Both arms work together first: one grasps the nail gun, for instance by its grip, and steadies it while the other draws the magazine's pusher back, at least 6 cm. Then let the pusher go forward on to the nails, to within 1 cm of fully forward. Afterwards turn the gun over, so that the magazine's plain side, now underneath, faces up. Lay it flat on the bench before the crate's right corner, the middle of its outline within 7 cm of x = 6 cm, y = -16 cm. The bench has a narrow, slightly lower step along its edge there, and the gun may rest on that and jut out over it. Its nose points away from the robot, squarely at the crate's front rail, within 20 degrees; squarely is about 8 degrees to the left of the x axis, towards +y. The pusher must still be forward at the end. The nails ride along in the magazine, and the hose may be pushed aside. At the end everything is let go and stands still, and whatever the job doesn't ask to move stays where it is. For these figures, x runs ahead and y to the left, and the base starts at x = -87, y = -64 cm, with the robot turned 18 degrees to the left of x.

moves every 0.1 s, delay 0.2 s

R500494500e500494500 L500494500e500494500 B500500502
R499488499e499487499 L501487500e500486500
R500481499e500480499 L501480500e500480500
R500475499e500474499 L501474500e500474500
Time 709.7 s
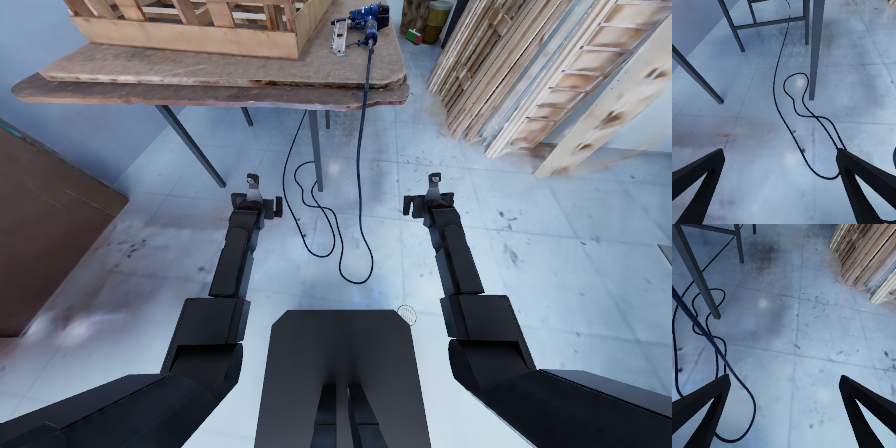C560 R574629351509554584599486498099e579606234 L438629351491552585599515501099e432606233

R500470499e500469499 L501470500e500469500
R500466499e500465499 L501466500e500465500
R500462500e500461499 L501461500e500461500
R500458501e499457499 L500459501e500457500
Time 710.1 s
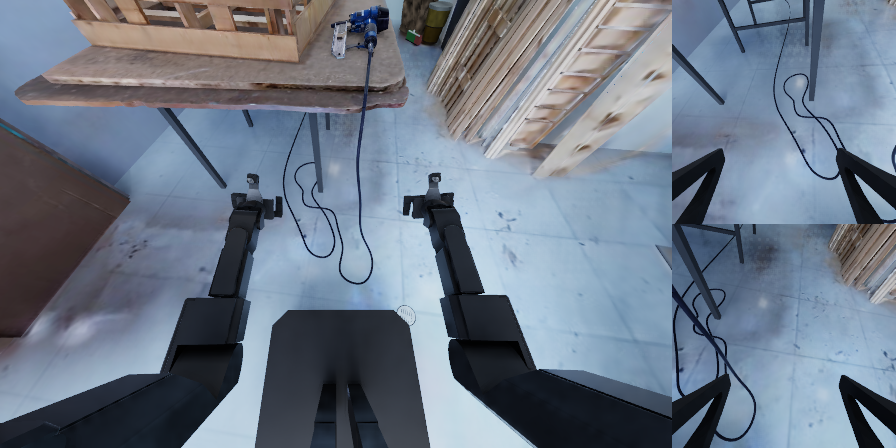C560 R574629351509555583599486498099e579606234 L438628350491552585599515501099e432606233

R500458501e499454499 L500459501e500453500
R499457501e498450499 L499459501e500449500
R499457501e498446499 L497459501e500445499
R499457502e496442499 L496459501e500442499
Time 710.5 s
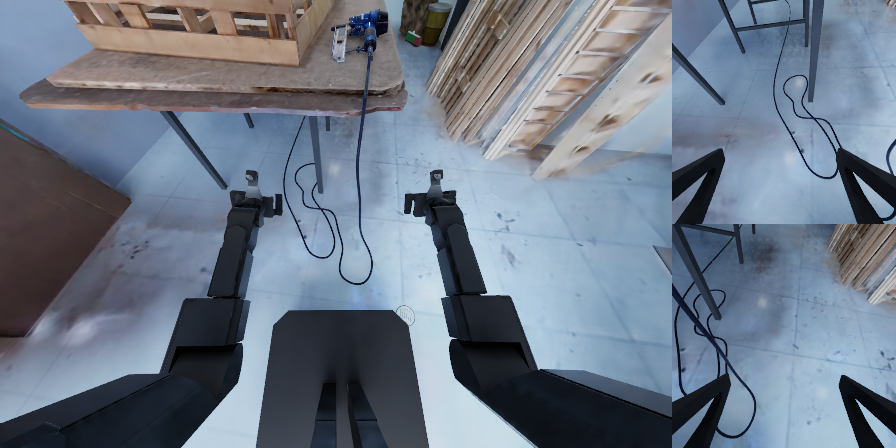C560 R574626351510555583599485498099e580606234 L439625350491553585599514502099e432606233

R499457502e495439499 L494459501e500438498
R500456503e494435499 L493457502e501434498
R500462503e493438499 L491463502e500437498
R499468503e492442498 L491469503501500503500e501440498
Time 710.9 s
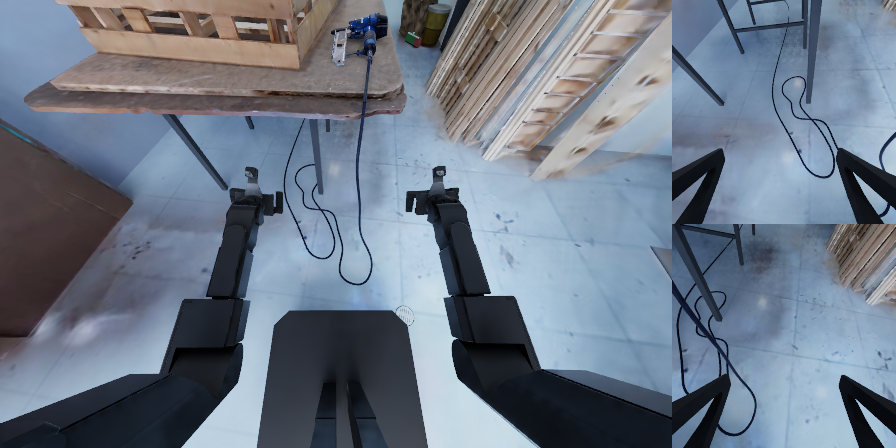C560 R574622350510556582599485498099e581606234 L440622350492553584599513501099e432606233

R499467502e491438498 L491468502e501436498
R499471501e491441498 L491470502e501439498
R499467502e491437498 L491466502e501435498
R499470502e491440498 L491470502e501438498
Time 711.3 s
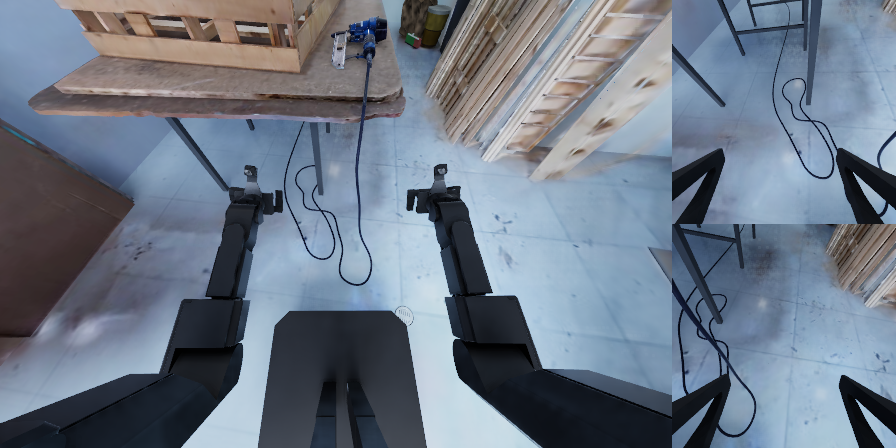C560 R574622351510555583599485498099e581605234 L441621350492553584599513502099e432606233

R499466502e491436498 L491465502e501434498
R499469502e491439498 L491469502e501437498
R499471502e491442498 L491471503501501503500e501440498
R499468502e491438498 L490468502e501436498
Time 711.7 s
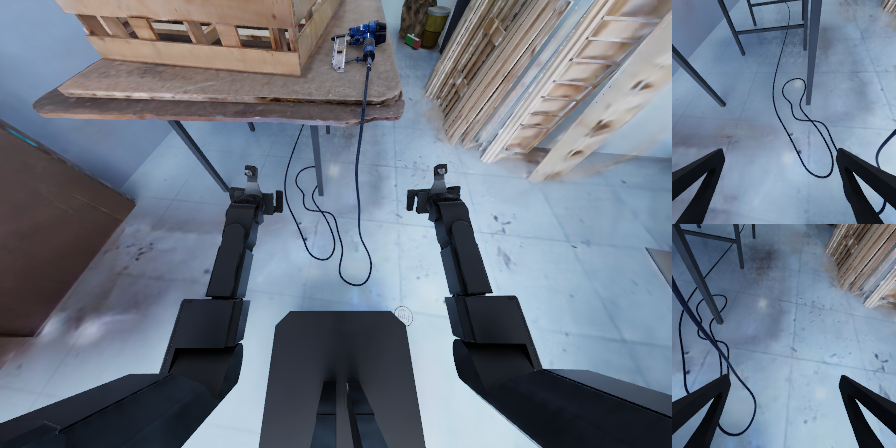C560 R574622350510555583599485498099e581605234 L441621350492553584599513502099e432606233

R499472501e491441498 L490471502e501439498
R499467502e491437498 L489467502e501435498
R499471502e491440498 L489470502e501438498
R499466502e491436498 L489466502e501434498
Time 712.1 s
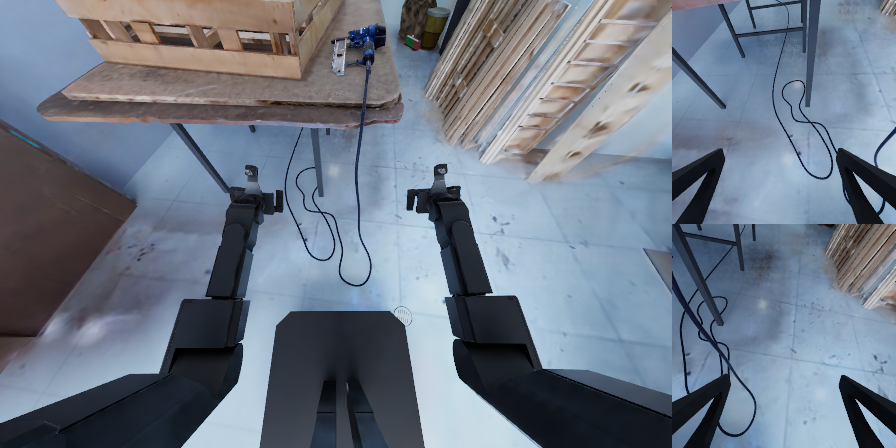C560 R574621351510555583599485498099e581605234 L441621350492553585599513501099e432606233

R499469502e491439498 L489469502e501437498
R499472502e491442498 L489472502e501440498
R499468502e491438498 L489468502e501436498
R499472501e491441498 L489471502e501439498
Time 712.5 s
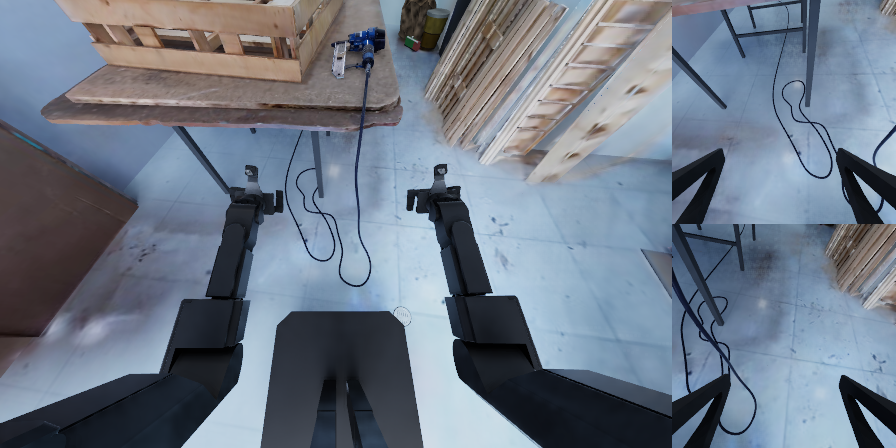C560 R574621351510554583599485498099e581605234 L441621350492552585599513501099e432606233

R499468502e491437498 L489467502e501435498
R499471502e491440498 L489470502e501438498
R499466502e491436498 L489466502e501434498
R499469502e491439498 L489469502e501437498
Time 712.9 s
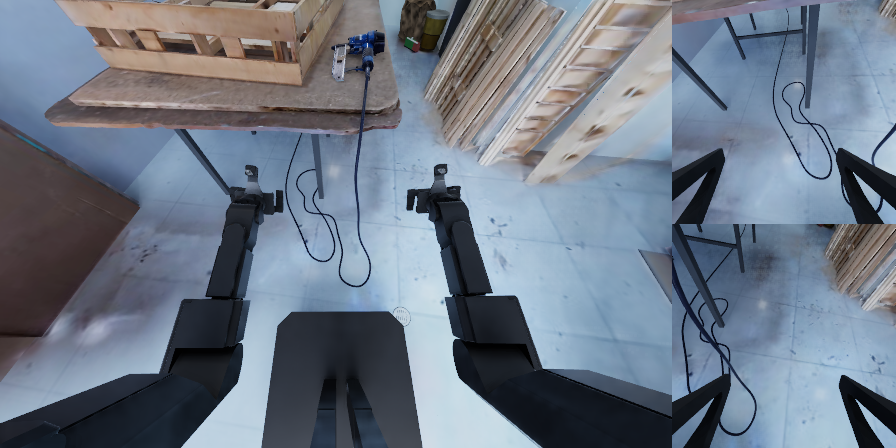C560 R574621351510555583599485498099e581605234 L441621350492553585599513501099e432606233

R499472502e491442498 L489472502e501440498
R499468502e491438498 L489468502e501436498
R500472501e491441498 L489471502e501439498
R499468502e491437498 L489467502e501435498
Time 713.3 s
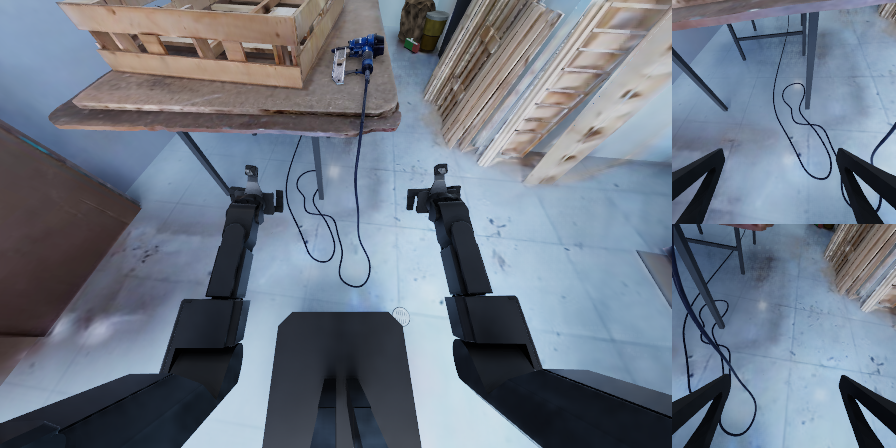C560 R574621351510555583599485498099e581605234 L441621350492552585599513501099e432606233

R500471502e491440498 L489470502e501438498
R499467502e491436498 L489466502e501434498
R499470502e491439498 L489469502e501437498
R499472502e491442498 L489472502e501440498
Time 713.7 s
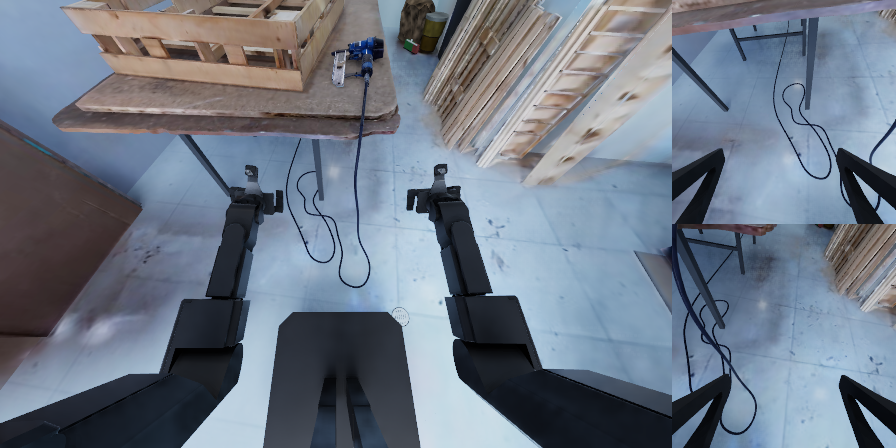C560 R574621351510555583599485498099e581605234 L441621350492553585599513501099e432606233

R499468502e491438498 L489469502e501436498
R499472501e491441498 L489471502e501439498
R499468502e491437498 L489467502e501435498
R499471502e491440498 L489470502e501438498
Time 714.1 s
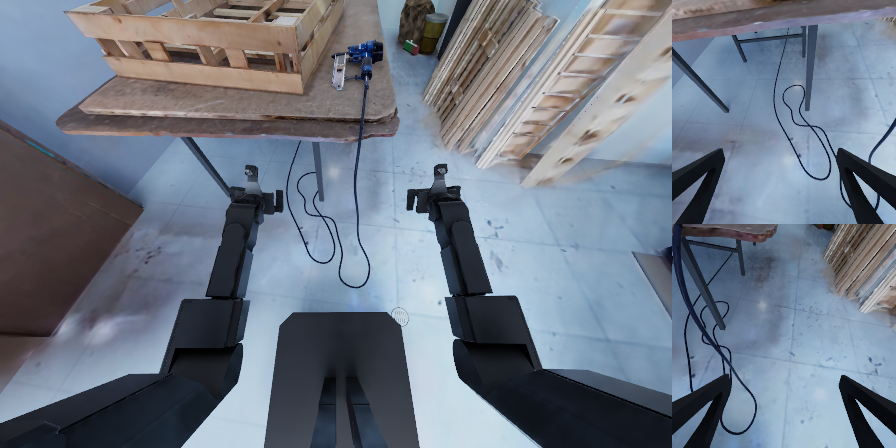C560 R574621351510555583599485498099e581605234 L441621350492552585599513501099e432606233

R499467502e491436498 L489466502e501434498
R500470502e491439498 L489469502e501437498
R499472502e491442498 L489472502e501440498
R500469502e491438498 L489469502e501436498
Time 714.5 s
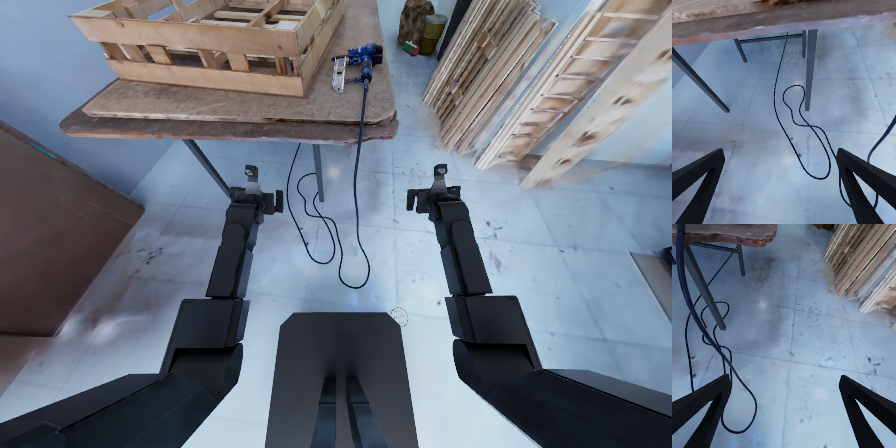C560 R574621351510555583599485498099e581605234 L441621350492553584599513501099e432606233

R500472501e491441498 L489471502e501439498
R500468502e491437498 L489467502e501435498
R500472501e491440498 L489470502e501438498
R500474502e491443498 L490473502e501441498
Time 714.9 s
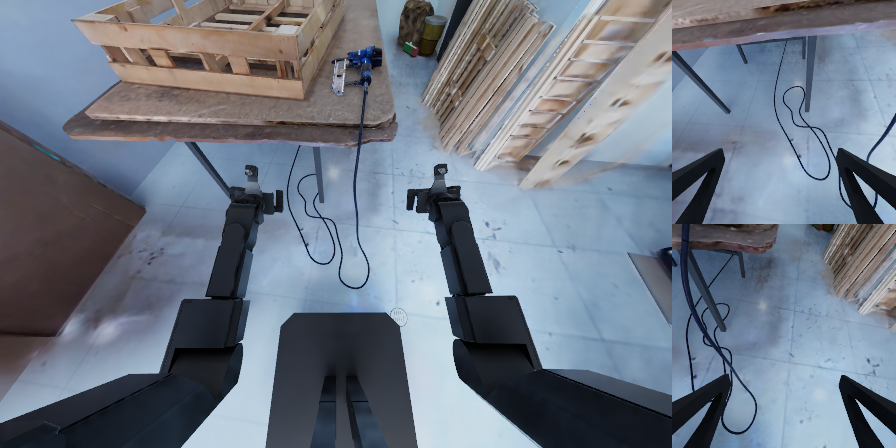C560 R574621351510555583599485498099e581605234 L441621350492553585599513501099e432606233

R500478502e491446498 L489477502e501444498
R500480501e491449498 L489480501e501447498
R499484500e491452498 L490482500e501450498
R499484500e492455498 L491482500e501453498
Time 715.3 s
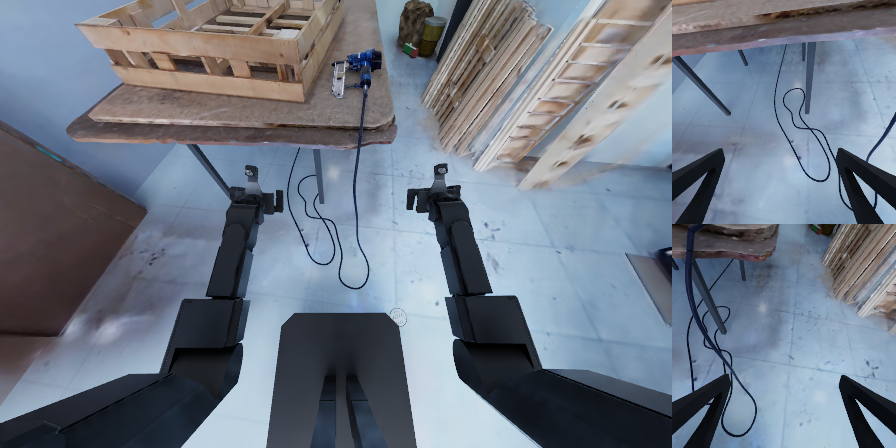C560 R574621351510553584599485498099e581605234 L441622350492552585599513501099e432606233

R499484500e492458498 L492482500e501456498
R499484500e492461498 L492482500e501459498
R498483499e492464498 L495482500e503463498
R499484499e494467498 L498483500e503466498
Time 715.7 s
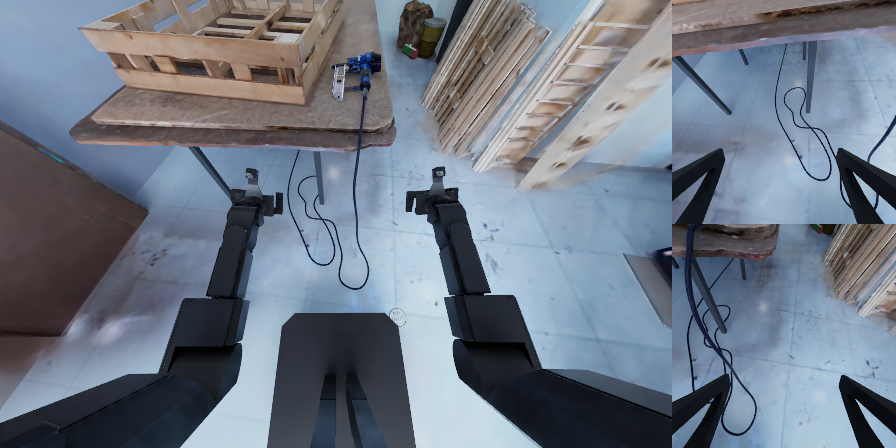C560 R574625351509554584599486498099e581606234 L439624350492552585599515501099e431606233

R500483499e496469498 L500483500e504469498
R501484499e497472499 L500483499e504472499
R500483500e497475499 L501483500e504475499
R499483500e498477500 L503483500e504478500
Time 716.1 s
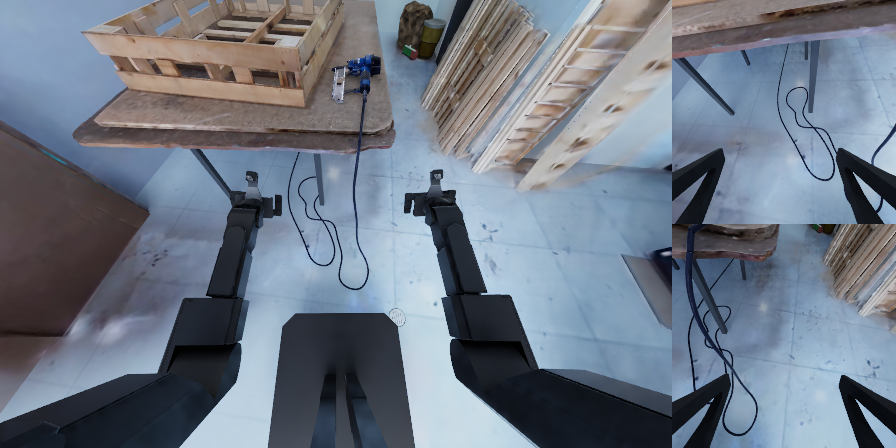C560 R574627352509554584599486498099e580606234 L438627351491552585599516501099e431606233

R500483500e499480499 L504484500e503481500
R500485500e500483499 L505485500e503484500
R500488500e500486499 L505488500e503487500
R500491500e500489499 L505491500e504490500
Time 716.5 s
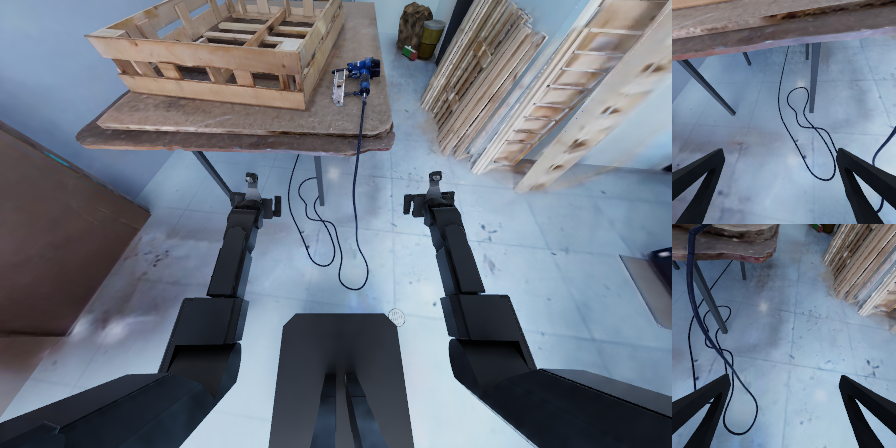C560 R574628351509554584599486498099e579606234 L437628350490552585599516501099e431606233

R500494500 L504494501
R499496500 L505497501
R499497501 L505498501
R499497501 L505499500
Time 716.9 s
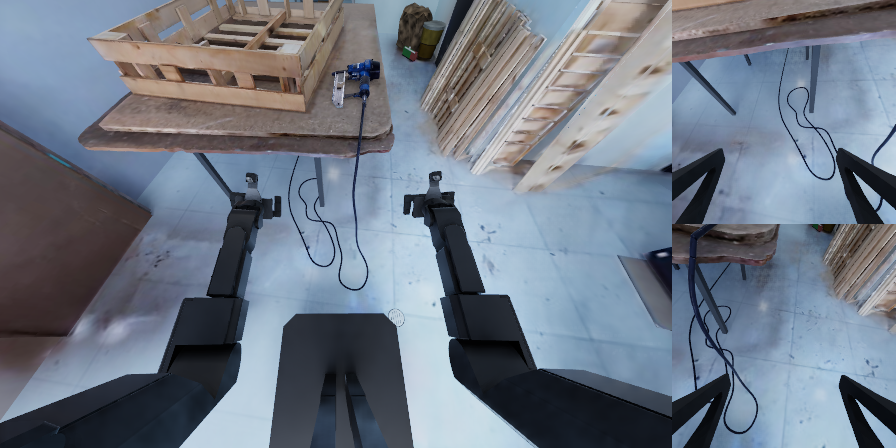C560 R574628351509554583599486498099e579606234 L437628350490553584599516501099e431606233

R499497501 L505499500
R499498500 L505498501
R500498500 L504498501
L504499501
L504500500
L504500500
L503499500
L502499500
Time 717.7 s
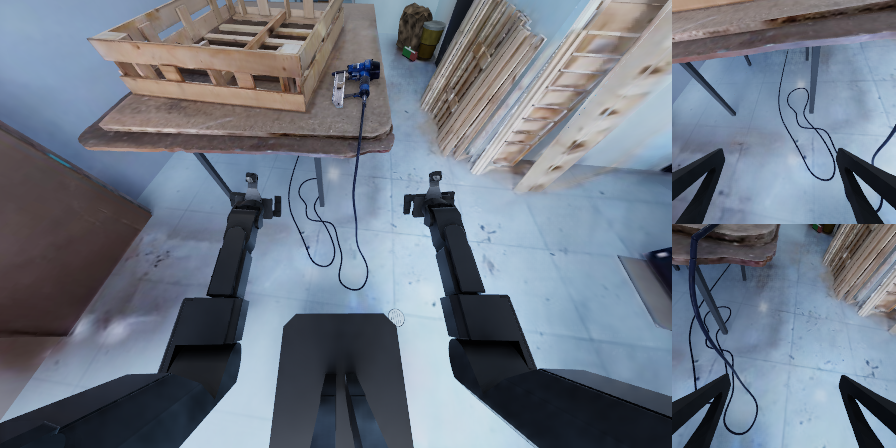C560 R574628352509554584599486498099e579606234 L437628350490552585599516501099e431606233

L502500500
L502499500
L502499500
L502499500
L502499500
L502500500
L502499500
L502499500
L502500500
R486495500498499501493 L507495506498500498486
R471491500496498501493 L513492511495499496486
R461484502498497502495 L516486516496499495493
R455481504498497503492 L521484518496500494487
R459480505498497502492 L520487516495500494487
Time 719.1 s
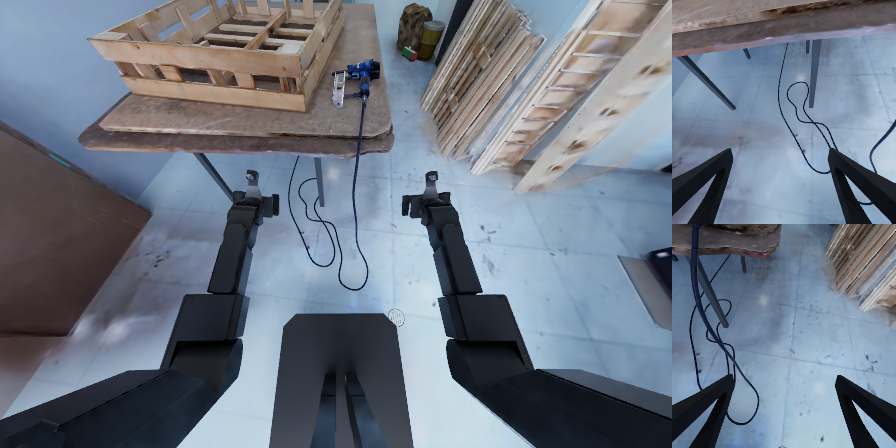C560 R567629350507560580599487501092e577607235 L439626353490557581599515501084e432605236

R461477508500497503500 L520487516496500494492
R461475509500497502492 L522489516495500494486
R460477507498498502492 L522491515494500493486
R460477507499497503495 L521491515495500493492
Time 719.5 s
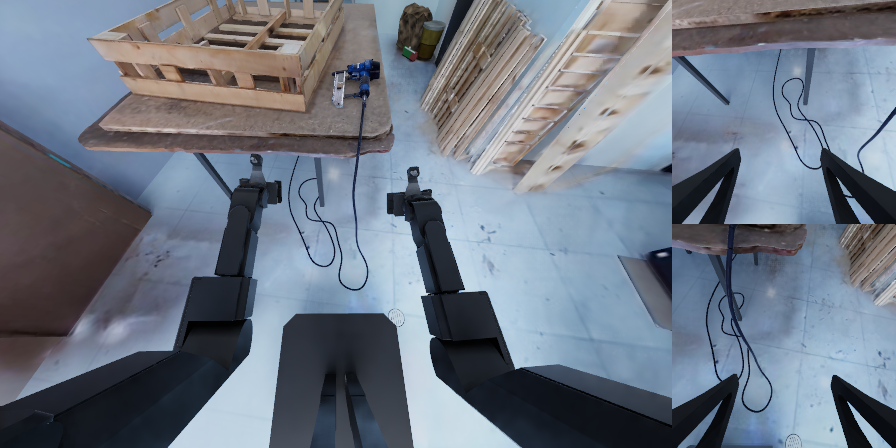C560 R554626349504565576599489504081e569608237 L443622358492564576599510502064e436605245

R459476508499497503492 L520489515495500494487
R461477506498497502492e488496520 L521490515494500494487
R460477507499497503500e491495522 L522489515495500494492
R460477507500496502493 L523489516495500493486
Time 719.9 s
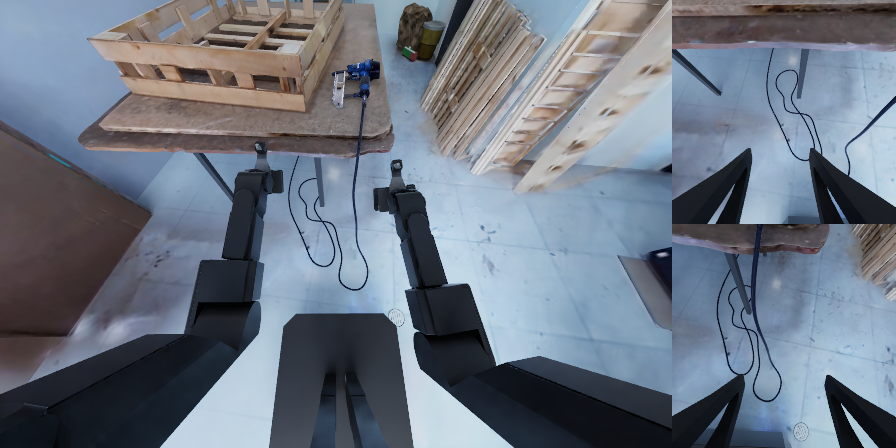C560 R540622349502570571599492506068e562608242 L448618363495571571600505502042e439603253

R459478506498497503493 L522490515494501493486
R458479505498497503495 L521491515494501494493
R460479507499497502492e489492525 L520490515494500494486
R463482505497498502492e494491527 L522491514494500494486
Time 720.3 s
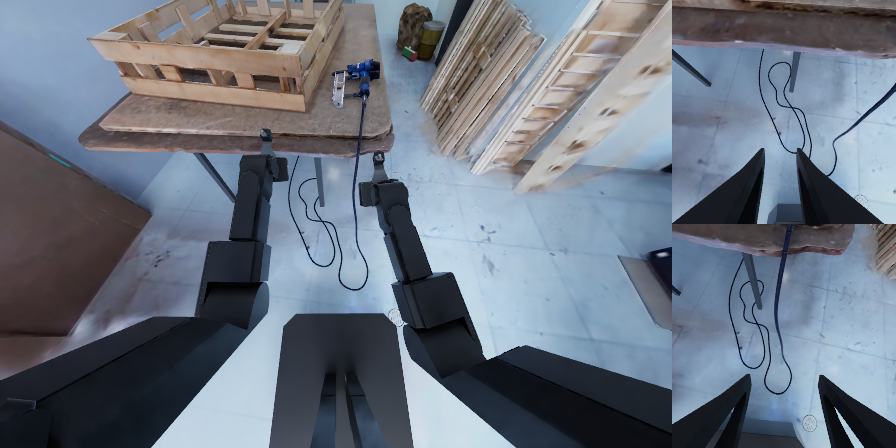C560 R526616349497573568599495511061e558606248 L453614368499576565600499502027e443600262

R464484506497496501495 L522491514495500494492
R479490505 L517494509496500495500e502490515
R478491503499498501492 L514496507497501495487e499491513
R478492503498498501492e501492519 L510497506496501498487
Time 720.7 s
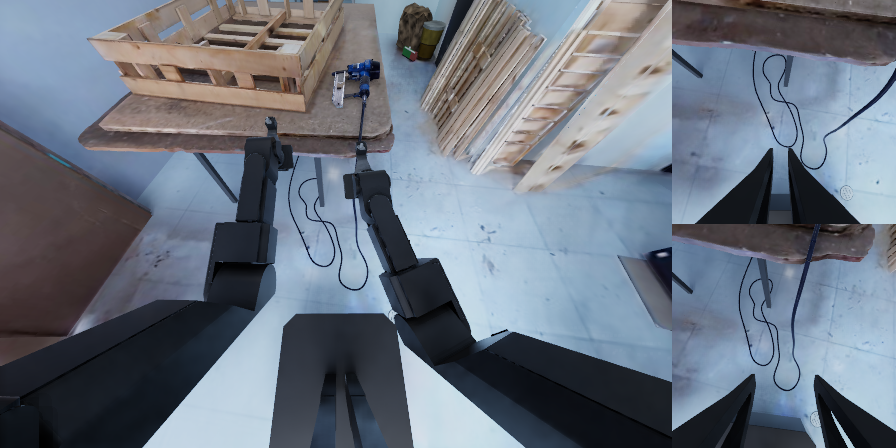C560 R515612350494576565599497512052e554604255 L459611373503580560600493504013e445596270

R478489505e504490523 L503495507497499498500
R484488506500497499500 L505493507498500498500
R494495504 L507496504498500498500
R495497504 L508498504498500497500
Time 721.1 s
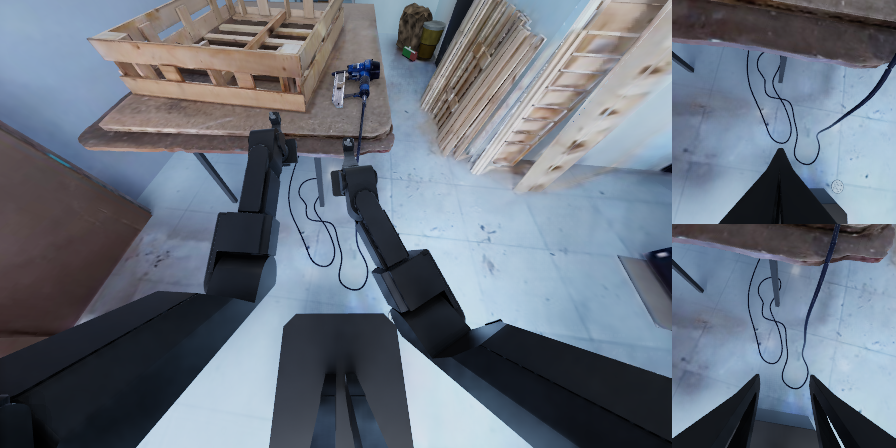C560 R507609349491577563599499514044e553602259 L461610375504582557600492504000e445594273

R491495504499499500500e507492517 L509497504498500497500e497493508
R489493504e508490520 L511496504498501497500e497493508
R493491507501497498500 L506496504
R499496505 L499498504
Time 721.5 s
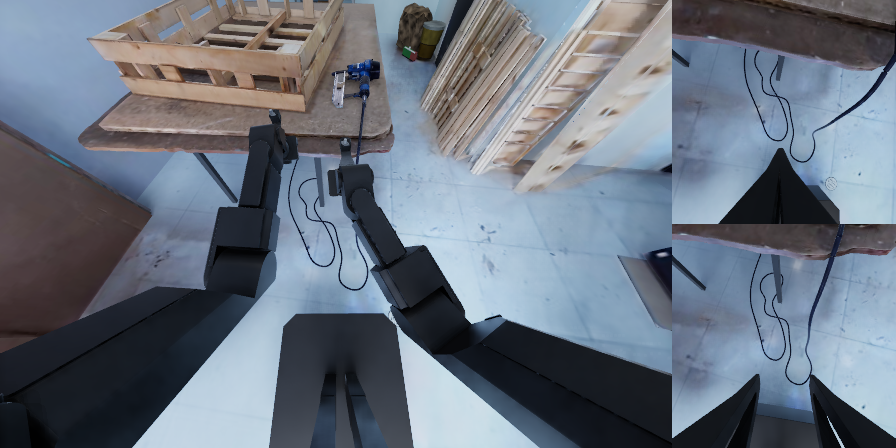C560 R503609349490578562599501515044e553601262 L464609376506583555599490504000e445593275

R500498504 L498499502
R500497504e505494509 L498499501
R500496504e505494509 L498498501
R502496506 L498498501
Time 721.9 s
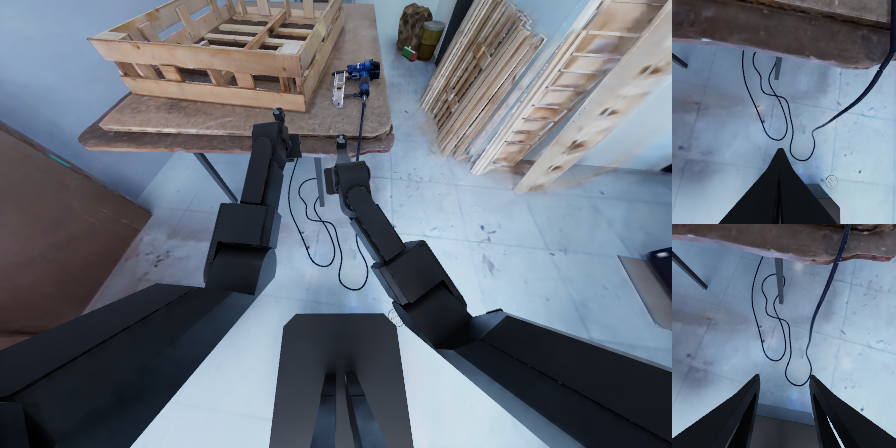C560 R503609349489579561599502515044e554600264 L464609377506584555599490504000e445592277

R503497505 L498498501
R503497505 L498498501
R502497504 L497499501
R501499502 L497500500
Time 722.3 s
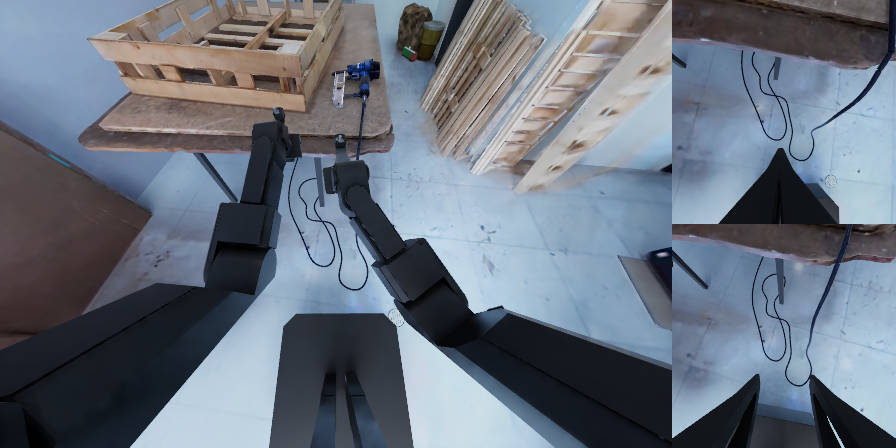C560 R503608350490578561599500516044e554600266 L464609377507583555599489504000e445592277

L497499500
L498499500
L498499500
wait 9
B505501498
B510501497
B515501496
B519501496
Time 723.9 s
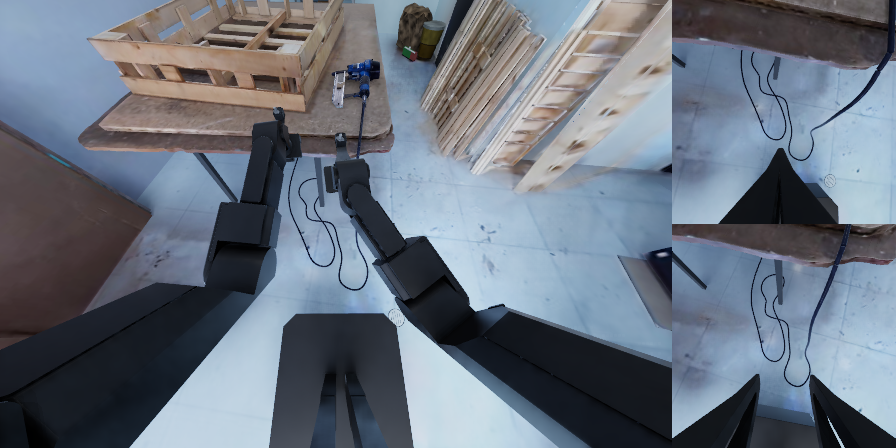C560 R503608350490578561599500516044e555599267 L464609377507584554599489503000e445592277

B521502496
B521502496
B521502495
B520502495
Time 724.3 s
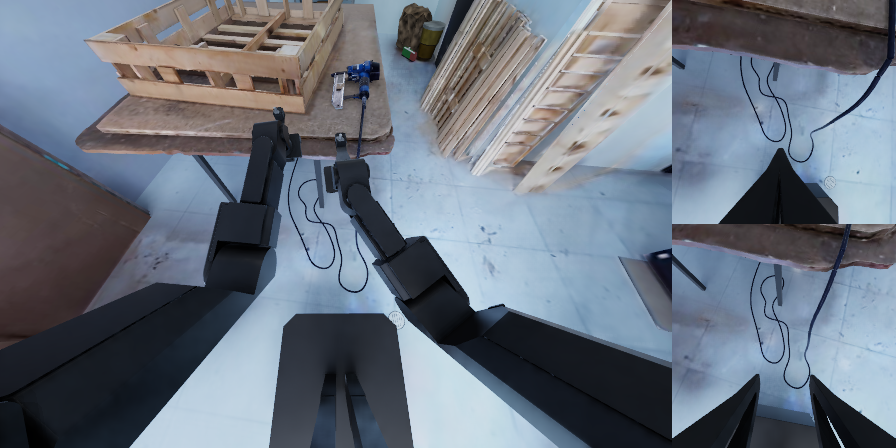C560 R503608350490578561599500516044e555599266 L464609377507584554599489503000e445592277

B520502495
B520502495
B520503495
B521503495
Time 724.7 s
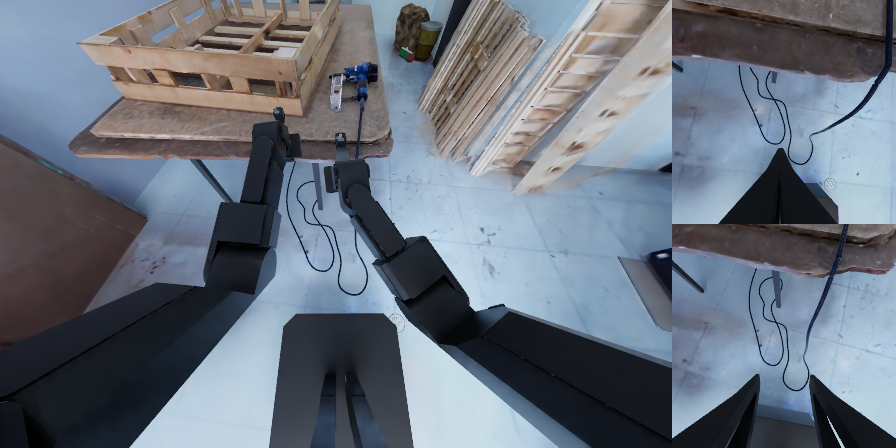C560 R503608350490578561599500516044e555599266 L464609377507584554599489503000e445592277

B521503495
B521502495
B521502495
B520502495
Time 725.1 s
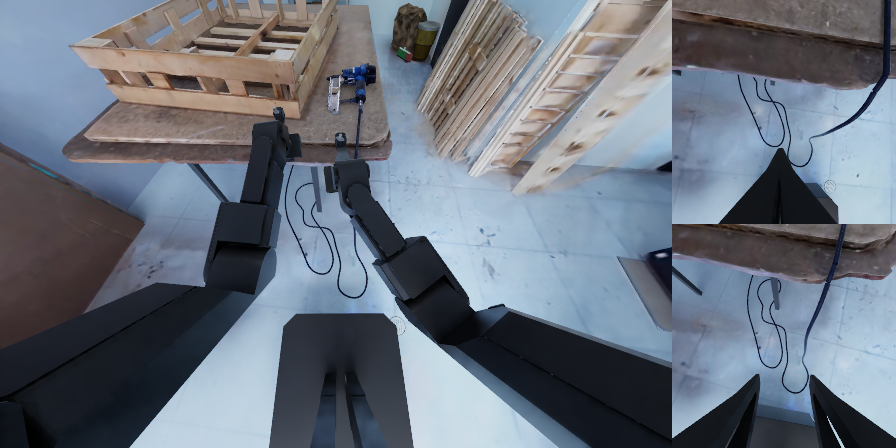C560 R503608350490578561599500516044e555599266 L464609377507584554599489503000e445592277

B520502495
B520502495
B520502495
B520502495
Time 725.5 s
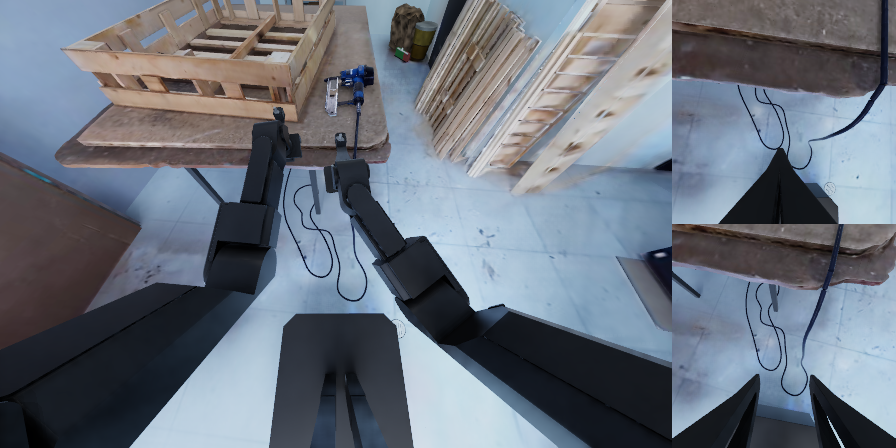C560 R503608350490578561599500516044e555599266 L464609377507584554599489503000e445592277

B521503495
B521503495
B521503495
B521502495
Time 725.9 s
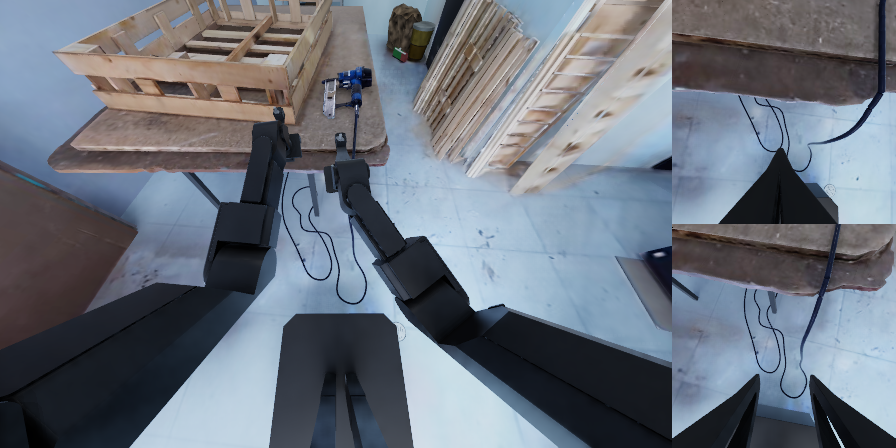C560 R503608350490578561599500516044e555599266 L464609377507584554599489503000e445592277

B520502495
B520502495
B520502495
B520502495
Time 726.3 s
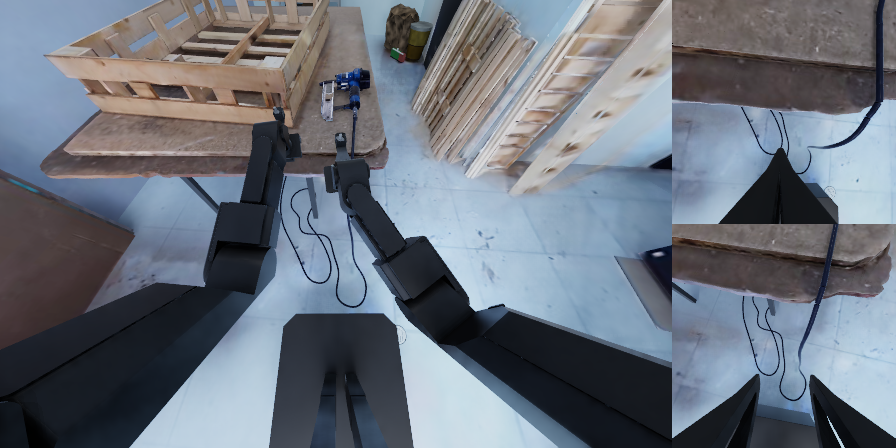C560 R503608350490578561599500516044e555599266 L464609377507584554599489503000e445592277

B520502495
B520502495
B520502495
B521502495
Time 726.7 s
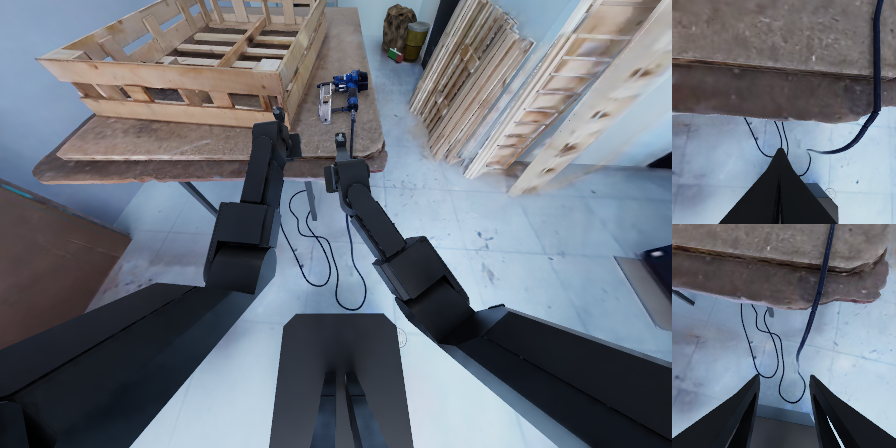C560 R503608350490578561599500516044e555599266 L464609377507584554599489504000e445592277

B521502495
B521502495
B521502495
B520502495
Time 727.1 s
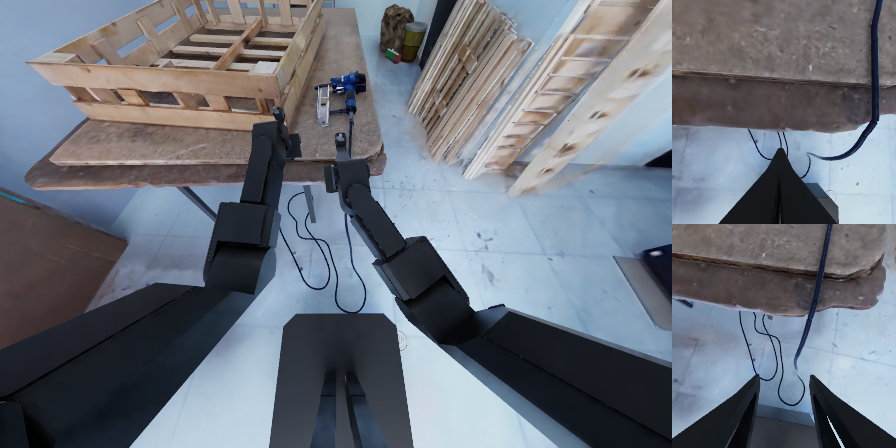C560 R503608350490578561599500516044e555599266 L464609377507584554599489504000e445592277

B520502495
B520502495
B520502495
B520502495
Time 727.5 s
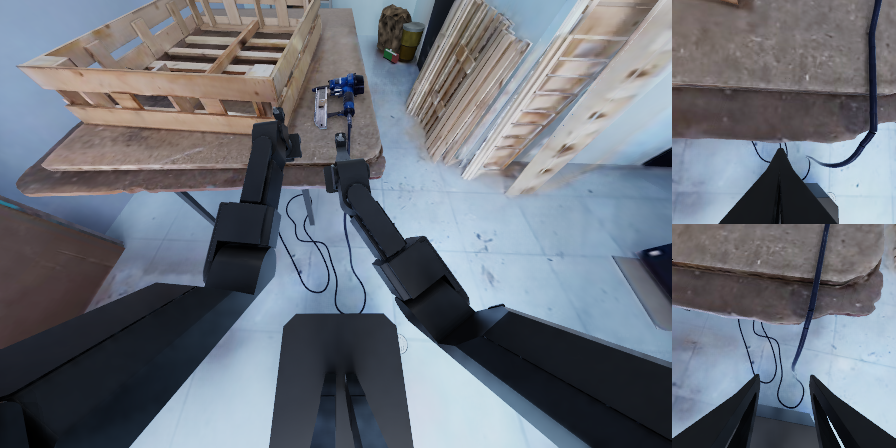C560 R503608350490578561599500516044e555599266 L464609377507584554599489504000e445592277

B521502495
B521502495
B521501495
B521501495
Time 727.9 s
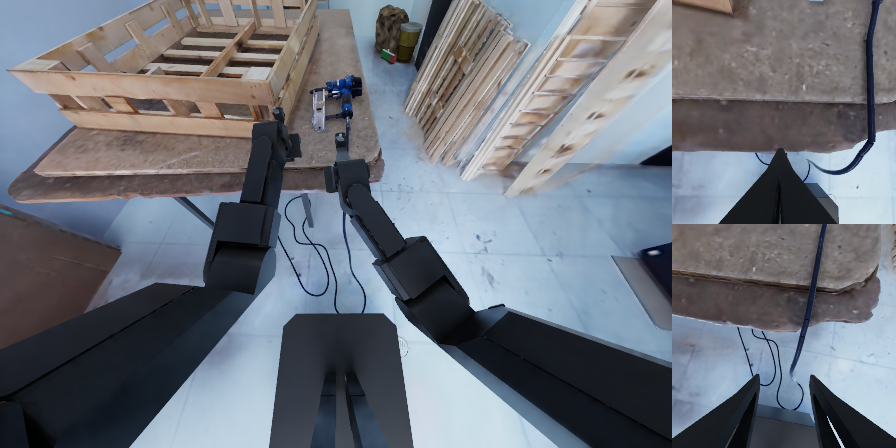C560 R503608350490578561599500516044e555599266 L464609377507584554599489504000e445592277

B520501495
B520501495
B520501495
B520501495
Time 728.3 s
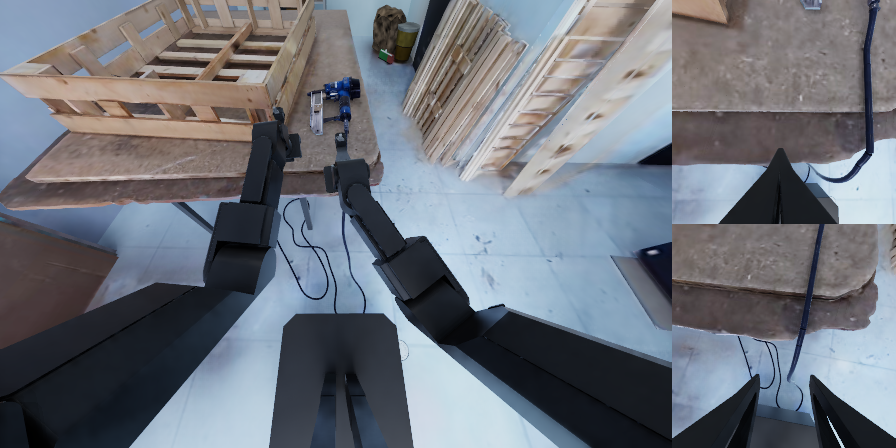C560 R503608350490578561599500516044e555599266 L464609377507584554599489504000e445592277

B521500495
B521500495
B521500495
B521500495
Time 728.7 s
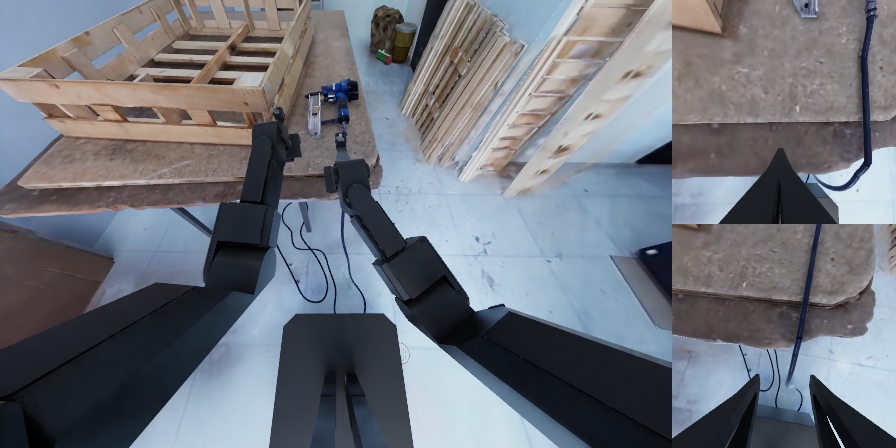C560 R503608350490578561599500516044e555599266 L464609377507584554599489504000e445592277

B520501495
B520501495
B520501495
B520500496
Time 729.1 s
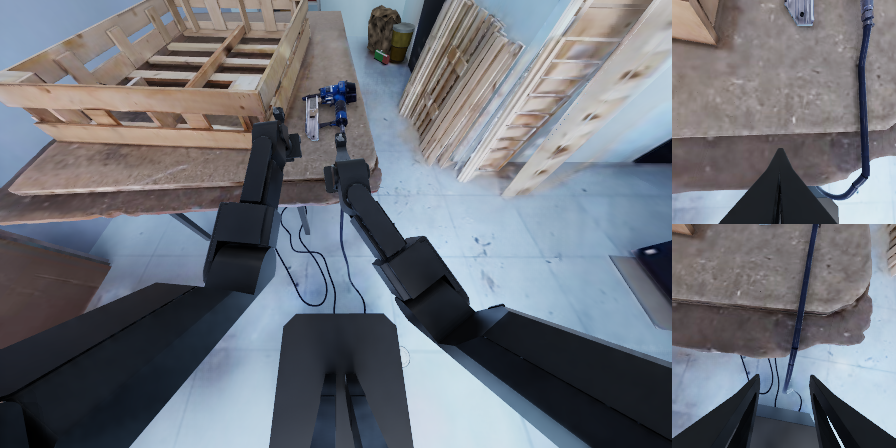C560 R503608350490578561599500516044e555599266 L464609377507584554599489504000e445592277

B521500495
B521500495
B521500495
B521500495
